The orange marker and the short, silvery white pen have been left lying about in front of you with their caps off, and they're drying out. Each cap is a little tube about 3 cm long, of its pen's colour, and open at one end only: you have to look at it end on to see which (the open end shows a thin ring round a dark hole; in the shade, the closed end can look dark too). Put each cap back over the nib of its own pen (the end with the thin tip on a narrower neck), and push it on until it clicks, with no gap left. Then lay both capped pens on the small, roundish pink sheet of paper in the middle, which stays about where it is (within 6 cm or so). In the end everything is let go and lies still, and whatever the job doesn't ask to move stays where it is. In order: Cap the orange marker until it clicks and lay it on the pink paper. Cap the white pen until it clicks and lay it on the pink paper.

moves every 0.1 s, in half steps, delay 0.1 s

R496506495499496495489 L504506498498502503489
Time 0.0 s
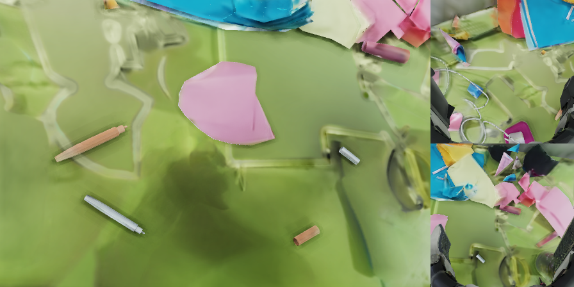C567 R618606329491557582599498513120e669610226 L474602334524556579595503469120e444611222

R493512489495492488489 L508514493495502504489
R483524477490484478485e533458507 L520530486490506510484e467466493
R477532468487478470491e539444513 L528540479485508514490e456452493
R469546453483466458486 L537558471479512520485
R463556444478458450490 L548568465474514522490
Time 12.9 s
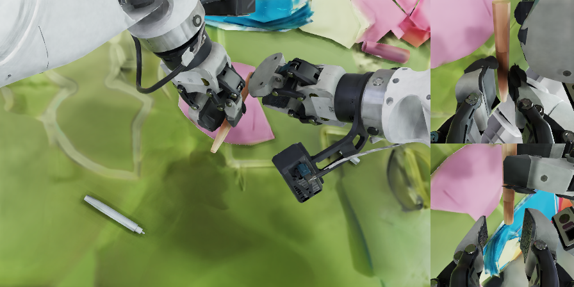C567 R562656320439573531435432534038e662575266 L553659309563571468563429469010e465592273

R596460502465510480500 L504508505528524507490e503476515
R614456519459516472500 L502510504539538516490
R628466527449522464500 L507512504546546517490
R617470530454522464500 L511510504547556518490
R606478528458520465500 L507514504547560522491
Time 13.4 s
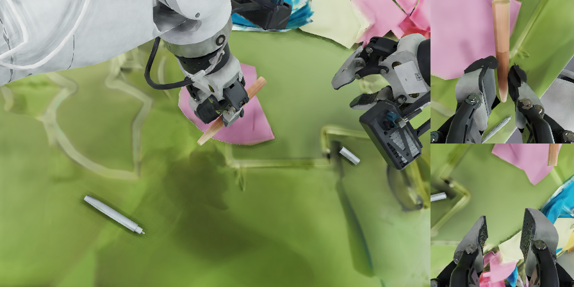C567 R589649319462593503429469563038e664562265 L553663311546586477555452432010e468586277

R584486523468514471500e410384545 L510514503542564527490
R576486527482510471500 L510514503537566528490
R547494515490506481500 L509516505530562529491
R521498507496504491500 L506518506525558528491
R509500500e475474504 L503524506518546524490
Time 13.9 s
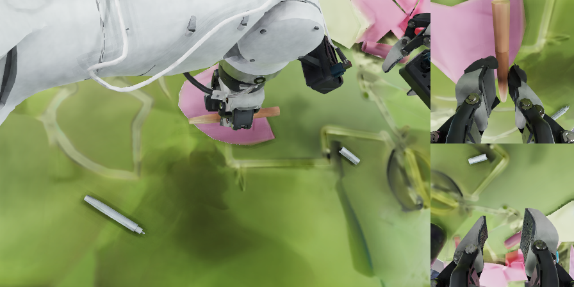C567 R605646323480597484433499574038e648544273 L555667313514599492512490401010e479581283

R506500501e473472503 L500526504514534520490
R508500502 L497524505509520512491
R504500500 L499522502503510506491
Re476480502 L500518504
Re468474503 L500514500
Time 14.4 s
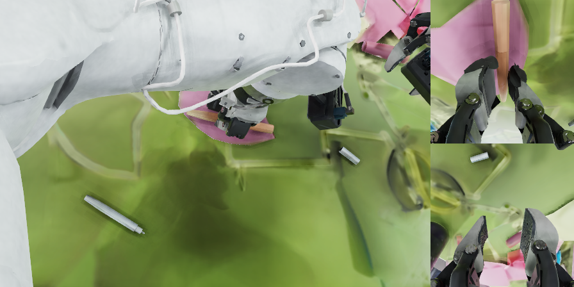C567 R605645323480597484434499575038e644540274 L555673314501600499490499400010e487580284

R505502499 L500506500
Le505492503
Le505492503
hold
hold
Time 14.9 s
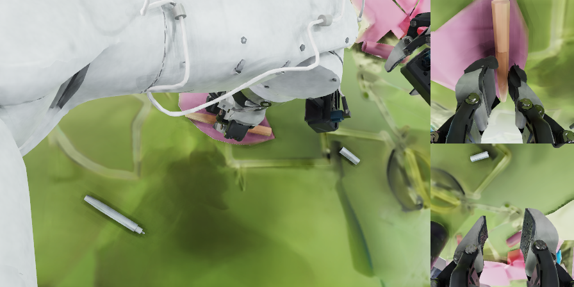C567 R606646323481597484433500575038e641538274 L555674313501600499490499401010e488580284

hold
hold
hold
hold
R500500500502500501514 L499500502500500500515
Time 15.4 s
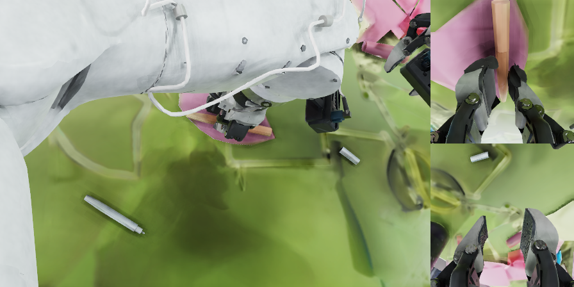C567 R606646323481597483433500575038e641538274 L555674314501600499490499401010e488580284

R500500500502500501514 L499500502500500500515
R502500501500500500508 L500500500500500500512
hold
hold
hold
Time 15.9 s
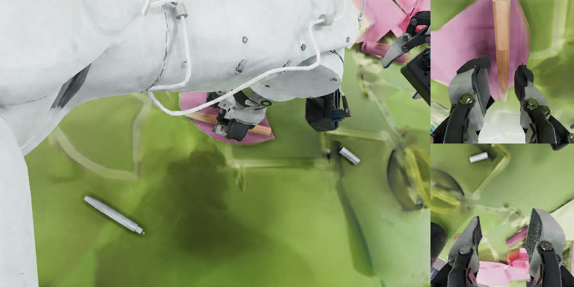C567 R606645323481597484433499575052e641537274 L555674314501600499490499400024e488580284

hold
R500504496499506497500 L500498500
R499506493500512496500 L500494500
R496510484499524495500 L498484496500502500507
R495514481499534490500e466472499 L492472493500502500507
R493522473497548485500e447462500 L477466480500506500512
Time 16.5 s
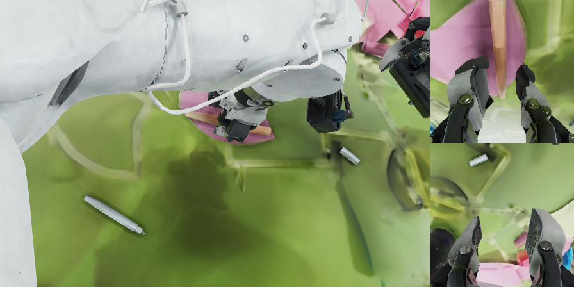C567 R605648321482597486445502583052e640536274 L554672313501600499489499401028e486578284

R500526468498560478500 L465462469500508500508
R499530461499566481500 L443468447500514500512
R499532458499568481500 L428474433500518500509e414462485
R499532458501568482500 L411486417500522500511e405466473
R496532459503568483500 L405492412502524501507
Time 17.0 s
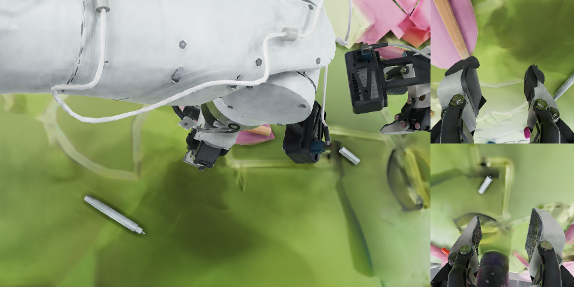C567 R603655314491599495502506600052e628530274 L541665301501600499478499403046e471572282

R495534460503562486500e495506504 L410500412500522500500
R495536465504556489500e511516509 L422504419498520499500
R488534468502542497500 L439508438497516501500
R489530475501530498500 L454510451497512501500
R494522487501516498500 L475512472
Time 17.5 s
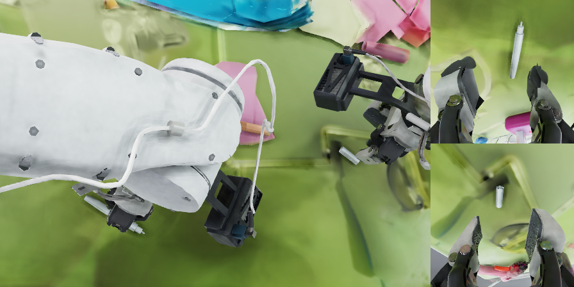C567 R603664307501600501551498586052e625531275 L522665283500600499461499408051e452569273

R494516490500506500500 L488512484
R494508494 L496506495
R495504497 L498504496
R494500499
R496500500
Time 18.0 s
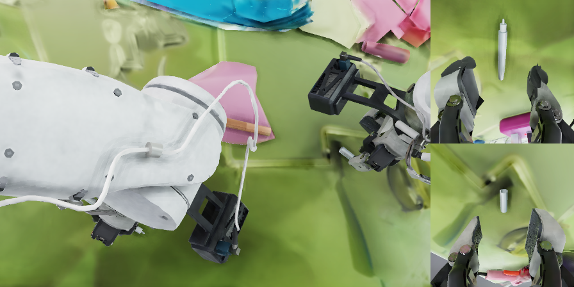C567 R602667306502600502556498583052e625533276 L520667280500600498459499409051e449569271

R496500500
R496500500
hold
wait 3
R501508498500500500484 L497506501500504500484
R503516499499498502484 L496514502500506500484
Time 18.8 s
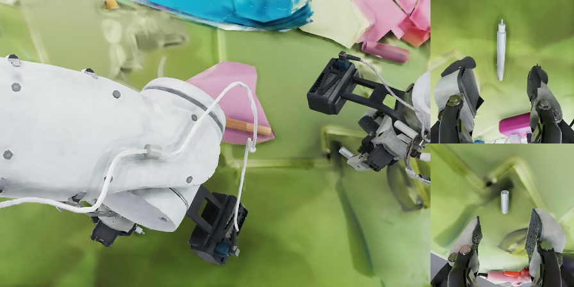C567 R602667305501600502556498583049e625534277 L520667280500600499459499409049e449570271

R505528499497498501490 L495528501500506500490
R508538502 L494536503500506500500
R506532501 L497530498
R504522500 L498520499
R505512503501500498490 L500512500500500500489
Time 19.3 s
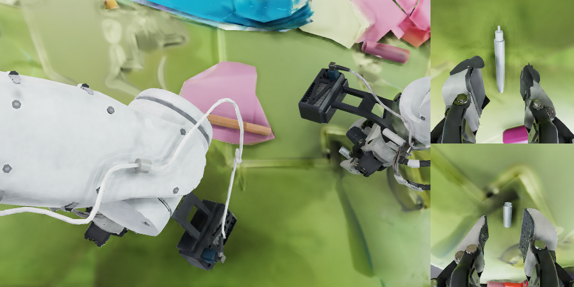C567 R602674305500600500555500583036e625539279 L519673280501600499455499411036e450572271

R505506503501500498490 L499506502502500501489
R505502503500500500468e509506500 L501504503502500501468
R505502503500500500473e509504500 L501502503499500502474
R502502504500500500487 L499502502499500502487
R501500503500500500492 L499500502500500500493
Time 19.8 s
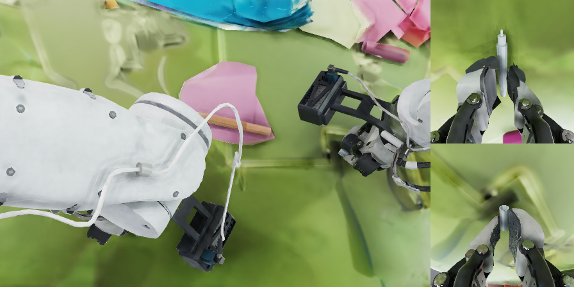C567 R602675305500600500555500583009e625540279 L519675280501600499455499411008e450573271

R502500501500500500492 L499500502500500500493
R502500501500500500492 L499500502500500500493
R500494500 L501494503501502498493
R499488502499502502492 L501488505
R482476499496508511492 L513476521506510490493
R469468498493514517492 L525466537508518482493
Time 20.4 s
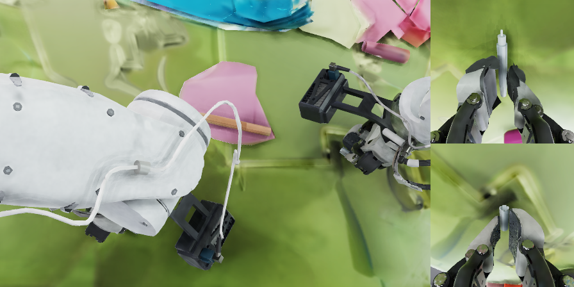C567 R602674305499600499556501583009e626540279 L519673281502600500453501412008e449572270

R445460496487524527492 L537458565516526472493
R424456496482530536492 L547456587521534464493
R406456499473536542492e560528495 L554458607527538460493
R391458498467540546492e560550500 L561462622533540459493
R387466496465538545492 L562466621536538461493
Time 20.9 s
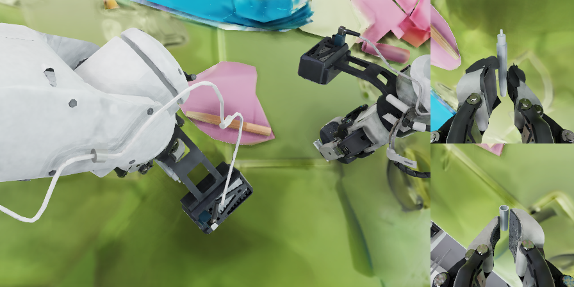C567 R583663303468594485570534562009e636542277 L532664301534593512433533434008e445569267

R390470495465534542492 L562470618540534463493
R410480500468526532492 L557480590533528470493
R426490504474518525492 L547490566526520478493e523526516
R448498507485510514492e498548508 L537498535517512487493e517526510
R466502508492506507492e497536505 L530500520510506490493
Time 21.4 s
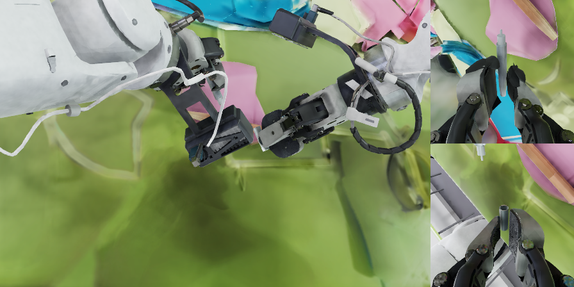C567 R560658303438574474567568531009e639555279 L547658324562574525433567467008e449572270

R481500510495504504492 L521500503506504494493
R493500508 L509500496
R496498502 L506496497
L506496497
L505496499
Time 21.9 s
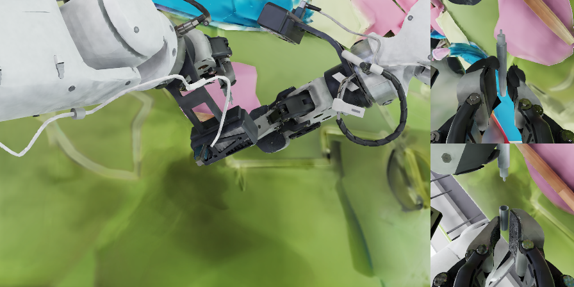C567 R557658304435571473566570527009e639560280 L550659326565571526435570471008e450574271

L505496499
L505496499
L503496499
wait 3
R500502504
R498504508
R498504508
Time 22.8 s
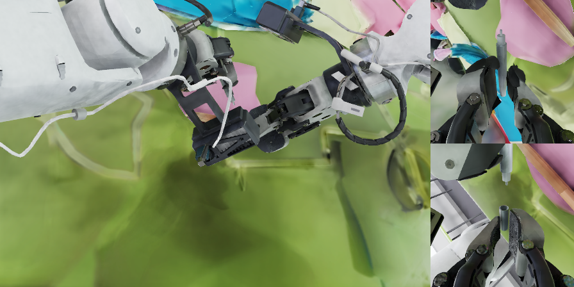C567 R556658305435571473566570527009e638560280 L550658325565571526435570471008e450574271

R499504502
hold
hold
R500502504
R500502504
R499502506
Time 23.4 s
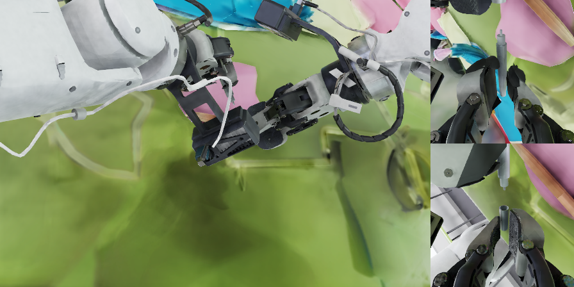C567 R556658305435571473566570527009e637560281 L550658325565571526435570471008e450574271

R499502506
R498502508
R498502508
R497502510 L501500498
R496500511 L503502495
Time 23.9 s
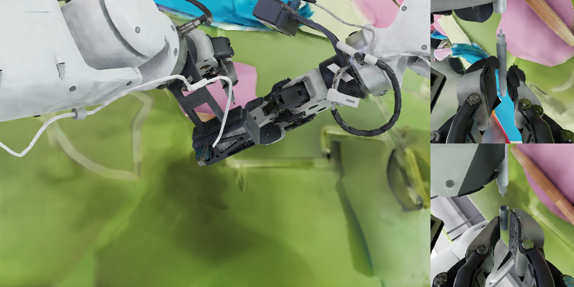C567 R555658307435571473566570527009e636561281 L550658325565571526435570471008e450574271

R496500511 L503502495
R494502510 L502502492
R493502512 L504502489
R494502510 L505502487
R495502513 L507502483
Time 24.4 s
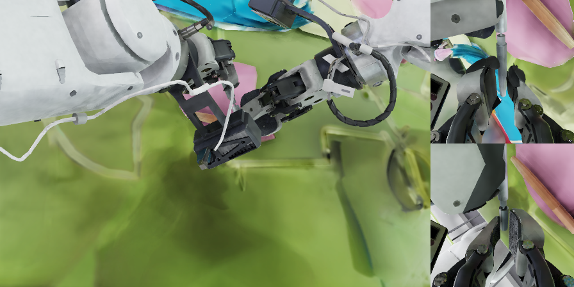C567 R554658309436571472566570527009e634563282 L550658325565571527435570471008e450574270

R495500518 L510502478
R495500518 L514500476
R495500520 L519500471497504498493
R495498525 L522500466497506498493
R500500500500500500492 L500500500500500500493
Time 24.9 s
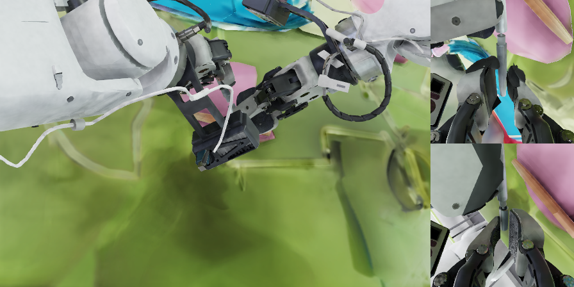C567 R553659310436571470566570527009e632564282 L549658325563572530434570471008e449574270

R500500500 L500500500
L502500497
R500500504 L504500498
R502500501 L502500501
R504500498 L501500503
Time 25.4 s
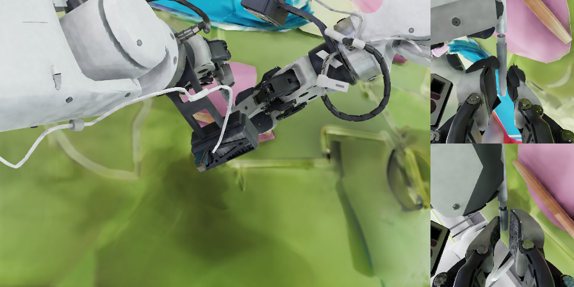C567 R553659310436571470565571527009e632564282 L549658325563572529434570471008e449574270

R504500498
R504502498
hold
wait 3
R503500499 L502502501498502499493
R502500501502500501492 L502504501495504497493
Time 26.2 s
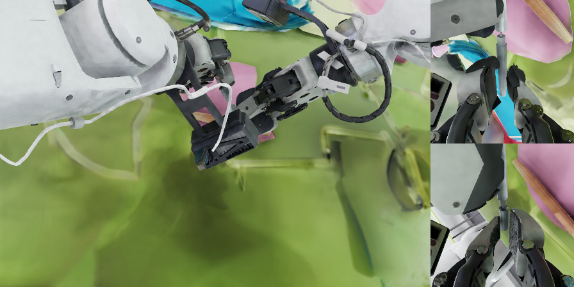C567 R553659310436571471565571527009e633564282 L549658325564572529435570471008e449574270

R499500502 L503502499
R498500503 L502502497
R497500510 L504502489
R494500515 L506500485
R491500516 L507502479
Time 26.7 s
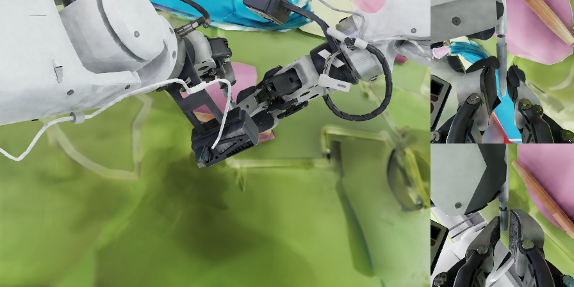C567 R553659310436571470565570528009e632564282 L549658325564571528435570471008e450574270

R491500520 L510502474
R492500518 L509502475
R492500523 L514500471
R492498526 L517500466497506498493
R491498527504504500492 L522500462495506497493
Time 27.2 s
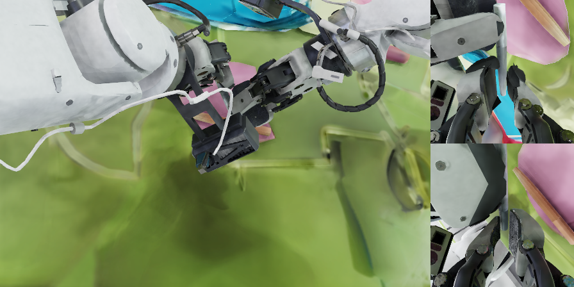C567 R552659312437571469565571528009e629566283 L549659325563572530435570470008e449574270

R491498532504506500492 L526498455495506497493
R491496536503506502492 L530498451493508496493
R500500500500500500492 L500500500500500500493
R500500500500500500492 L500500500
R500498504 L504500493
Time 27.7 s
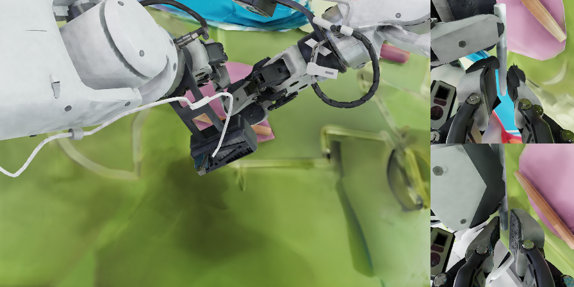C567 R551659312437571467565571528010e628567283 L548659325561572532434569470008e448574269

R499500506 L503500495
R499500502 L501502498
R501500498 L499502502
hold
hold
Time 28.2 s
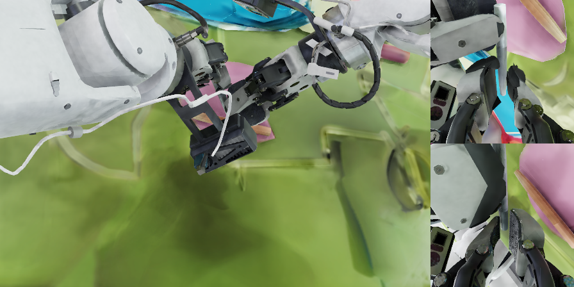C567 R551659312437571467565571528009e628567283 L548659325562572531434569470008e449574269

hold
hold
R500500500500500500527
R502500501500500500527
R507494504500500500521
R512488507500500500505
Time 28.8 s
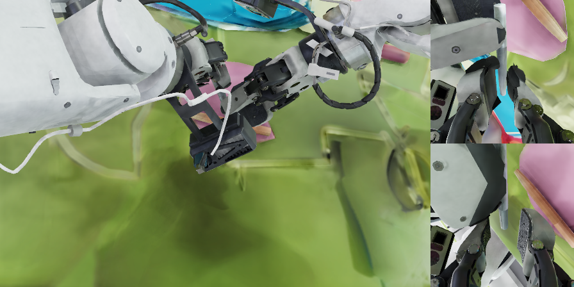C567 R551659312437571467565571528033e629566283 L548659325562572531434569470008e449574269

R527476513505498499500 L501500498499498502493
R541470517509498496500 L501502498496496502493
R567464524521494491500 L506502494485490505493
R586464526532488488500 L506506497477482508493
R606466528543482481500e568430470 L511506501470472513493
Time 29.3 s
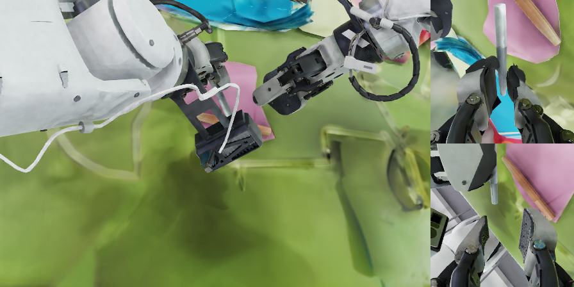C567 R562653316442577473567564538036e635558281 L548660324557577529434564461008e451574271

R617472525549478475500e572430458 L506512501462462518493
R613470523552476474500 L513512498460456521493
R617474521552472470500 L513516498458450525493
R606480517543476469500 L515514497462448527493
R591482515535480474500e544468459 L513516498465446529493
